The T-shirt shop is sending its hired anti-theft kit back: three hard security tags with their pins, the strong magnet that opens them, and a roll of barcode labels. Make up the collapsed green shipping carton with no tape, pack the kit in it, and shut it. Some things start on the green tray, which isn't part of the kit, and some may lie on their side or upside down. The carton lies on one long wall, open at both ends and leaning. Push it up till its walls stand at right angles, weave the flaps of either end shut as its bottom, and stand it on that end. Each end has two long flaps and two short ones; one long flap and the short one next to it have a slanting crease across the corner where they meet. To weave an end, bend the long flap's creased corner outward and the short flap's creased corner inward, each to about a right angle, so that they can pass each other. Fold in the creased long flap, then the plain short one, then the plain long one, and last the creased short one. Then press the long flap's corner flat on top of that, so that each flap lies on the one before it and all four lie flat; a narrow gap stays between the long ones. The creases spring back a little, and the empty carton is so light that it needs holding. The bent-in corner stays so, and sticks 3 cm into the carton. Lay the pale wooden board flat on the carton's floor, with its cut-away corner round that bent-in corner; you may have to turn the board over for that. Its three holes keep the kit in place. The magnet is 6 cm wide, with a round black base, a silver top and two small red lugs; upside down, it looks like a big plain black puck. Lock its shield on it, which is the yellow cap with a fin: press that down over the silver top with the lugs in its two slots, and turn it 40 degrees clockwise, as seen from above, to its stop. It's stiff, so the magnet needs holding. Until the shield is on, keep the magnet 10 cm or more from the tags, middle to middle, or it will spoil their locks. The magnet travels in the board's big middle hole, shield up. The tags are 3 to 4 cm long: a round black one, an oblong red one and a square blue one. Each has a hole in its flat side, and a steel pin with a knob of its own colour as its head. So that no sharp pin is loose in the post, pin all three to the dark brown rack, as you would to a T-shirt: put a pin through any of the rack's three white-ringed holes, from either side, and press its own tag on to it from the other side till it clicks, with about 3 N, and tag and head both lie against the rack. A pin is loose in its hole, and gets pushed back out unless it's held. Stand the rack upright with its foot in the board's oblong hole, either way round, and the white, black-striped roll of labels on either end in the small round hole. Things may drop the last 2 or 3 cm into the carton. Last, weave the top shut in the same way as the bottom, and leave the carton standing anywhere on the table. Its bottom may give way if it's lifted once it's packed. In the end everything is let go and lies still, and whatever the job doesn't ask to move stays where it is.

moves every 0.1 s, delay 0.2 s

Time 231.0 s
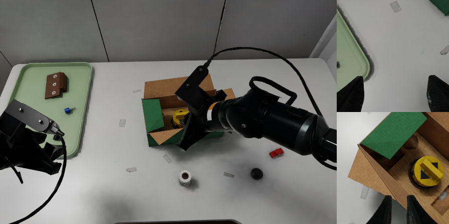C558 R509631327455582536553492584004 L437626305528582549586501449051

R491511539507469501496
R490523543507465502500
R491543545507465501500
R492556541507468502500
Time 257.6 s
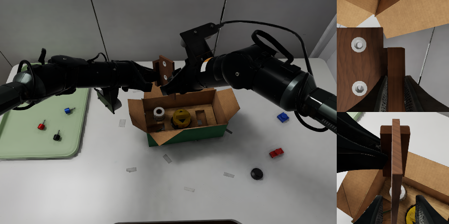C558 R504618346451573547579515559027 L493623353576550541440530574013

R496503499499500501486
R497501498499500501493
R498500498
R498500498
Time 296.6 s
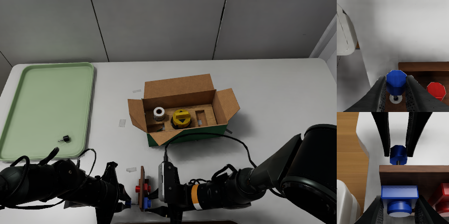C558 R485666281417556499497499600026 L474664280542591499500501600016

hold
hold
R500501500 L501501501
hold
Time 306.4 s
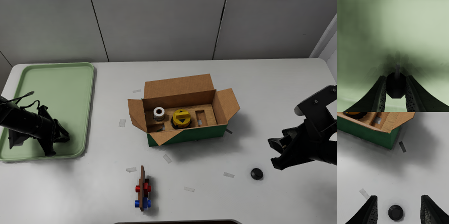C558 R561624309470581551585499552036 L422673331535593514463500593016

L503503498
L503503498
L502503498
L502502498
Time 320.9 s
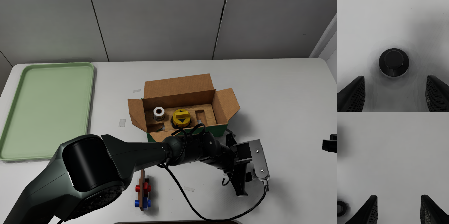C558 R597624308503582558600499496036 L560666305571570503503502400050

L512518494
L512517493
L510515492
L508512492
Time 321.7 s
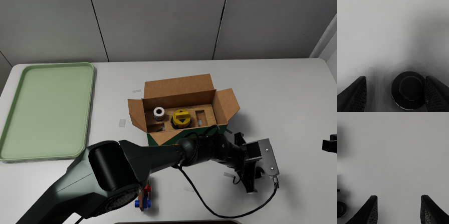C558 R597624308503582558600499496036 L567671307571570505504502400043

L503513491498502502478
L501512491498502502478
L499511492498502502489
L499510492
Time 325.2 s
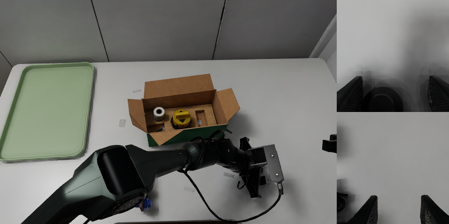C558 R597624308503582558600499496036 L569674303571570501501500400055

L499497510
L499497510
L497498509
L494499508
L492500508
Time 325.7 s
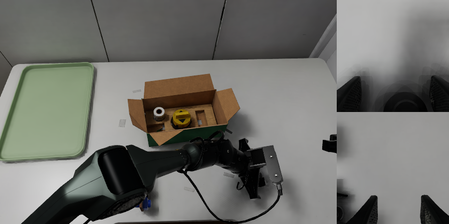C558 R597624308503582558600499496036 L569674303571570501501500400056

L492500508
L494501508
L495502508
L496501508
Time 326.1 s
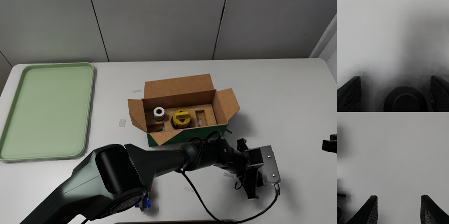C558 R597624308503582558600499496036 L568674303572570501501500400056

L496501508
L496501508
L496501508
L497501507
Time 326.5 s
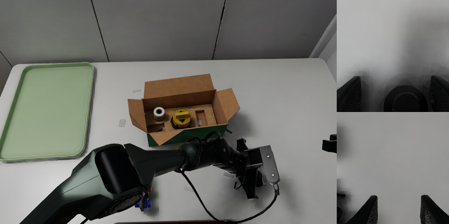C558 R597624308503582558600499496036 L568674303572570501501500400056

L497501507
L497501506
L498501505
L498501505
L499501504
L499501504
L498501505
L499501505
L499501504
L499501504
L499501503
L499501503
L499501503
L499501503
L499501503
L497500501
L496500498
L495499496
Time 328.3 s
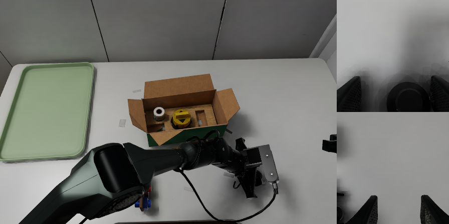C558 R597624308503582558600499496036 L567674304572570501501500400056

L496499493
L497499492
L500499493
L501499493
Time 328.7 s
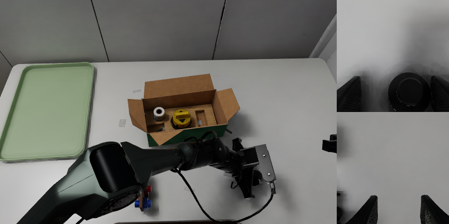C558 R597624308503582558600499496036 L565674304571570503504500400056

L502499493
L502499493
L503499494
L503499494
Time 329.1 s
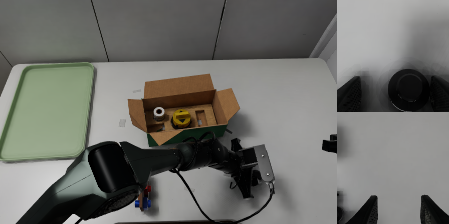C558 R597624308503582558600499496036 L564674304571570503504500400056

L503499494
L502499494
L502499496
L502499496
L502499496
L502499496
L502499497
L501499497
L501499497
L501499497
L501500497
L501500497
L501500498
L501500497
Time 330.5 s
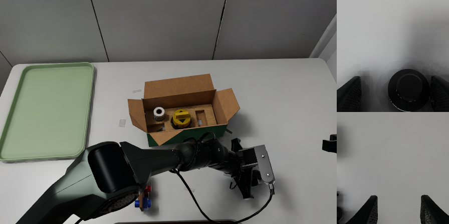C558 R597624308503582558600499496036 L564674304571570503504501400056

L501500497
L501500497
L501500498
L501500497500501500465
L501500497500501500465
L500499502500500500478
L499500506500498500490
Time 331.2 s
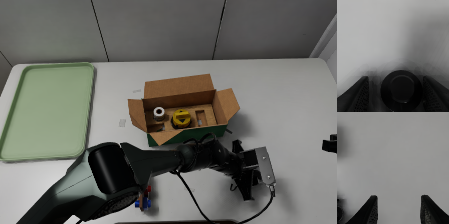C558 R597624308503582558600499496036 L565674301571570501501501400032

L499500507500498500490
L499499507500498500490
L499499506
L499499505
L500499504
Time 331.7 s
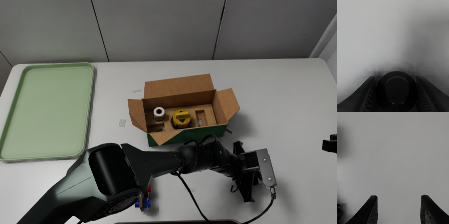C558 R597624308503582558600499496036 L565674301571570501501500400032

L500499503
L500499503
L500499503
L500499503
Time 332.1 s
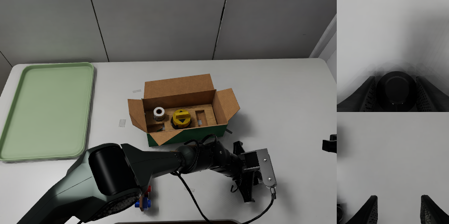C558 R597624308503582558600499496036 L565674301571570501501501400032

L500499502
L500500502
L500500502
hold
L500500502
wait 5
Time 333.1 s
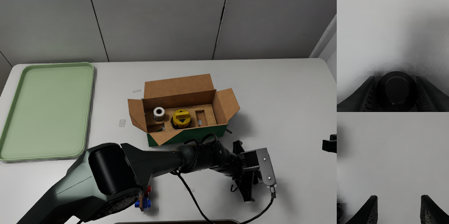C558 R597624308503582558600499496036 L565674302571570502502501400032

L499480500
L497460500
L491435500500498500490
L489411498500497498490
L489398497500496496490
L488399496500496495490
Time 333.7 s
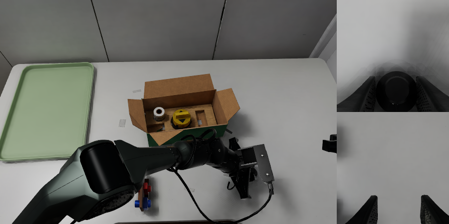C558 R597624308503582558600499496036 L560667304567574503505500400032

L473421496500493497490
L459441496499491498490
R474505498505490497500 L444458498499487499490
R447510497510481494500 L437465500500485498490
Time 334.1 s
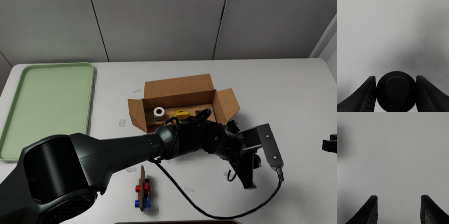C558 R597624308503582558600499496036 L551645303566575507511499401032

R427515495513471495500 L435467503501483497490
R421516494513468497500 L435467504501482496490
R421515494510465498500 L435467505501482496490
R420514494508464500500 L434468505502482496490
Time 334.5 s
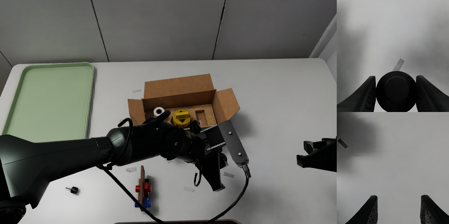C558 R576628306489575565597494524036 L527642303560578516529498404032

R422514493504465500500 L434469505502483497490
R422515493501466500500 L433470505502483497490
R422517493498469499500 L433471505502483497490
R421517493497471498500 L432474503501483498490
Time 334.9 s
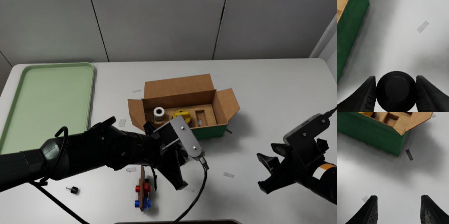C558 R549632303461571559578491562036 L503638304554580528548499412032

R421515494498475498500 L431476502501483498490
R420512495500478500500 L431477502501483499490
R419511495501482502500 L431478502501484499490
R419512495502484503500 L431478501501484500490
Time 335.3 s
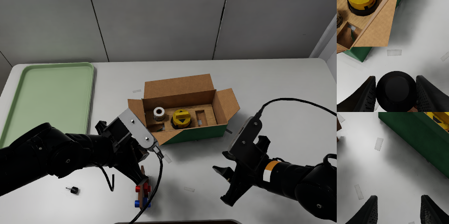C558 R523639299449575541555492583036 L478634305545581537565499424032

R419511495502486505500 L431479501501485500490
R419511495503488506500 L432479499501485500490
R420511494503490508500 L434480499502485499490
R420511494503491510500 L435480499502486499490
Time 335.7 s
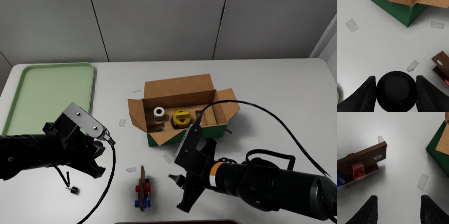C558 R497644297440574532539492592036 L453630306533583544580500440032

R420513494502493512500 L460483498503492499490
R420514494501494513500 L486485498504499499490
R423520494500494513500 L503485499505502498490
R425525494500494512500 L506485501505502498490
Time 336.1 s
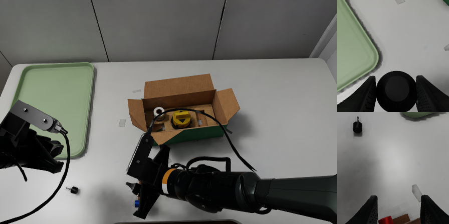C558 R470650294430566527531494595036 L435629305526585546587500451032

R432536494499495510500 L506485501505501498490
R438545494498496508500 L506485501506501498490
R461531496499498506500 L506487502505501498490
R481514498500499504500 L504491501503501499490
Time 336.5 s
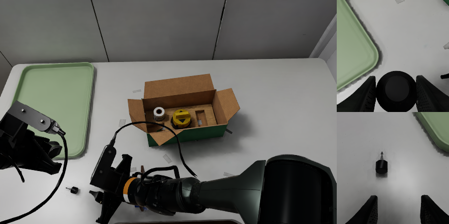C558 R447662292422559522526498597036 L435628305527584547587500451032

R493499499 L503495501
R496494500 L502498500
R497495501
R498496501
